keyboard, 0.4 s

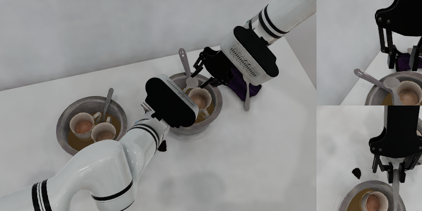R 98 548 361, -47 88 3, -69 -40 60, 27. L 38 587 321, 31 63 71, 72 33 -61, 14. Camera 801, 0 88 47, 100 0 0

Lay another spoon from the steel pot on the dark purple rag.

R> a13 f12 s7 L> a1 x14
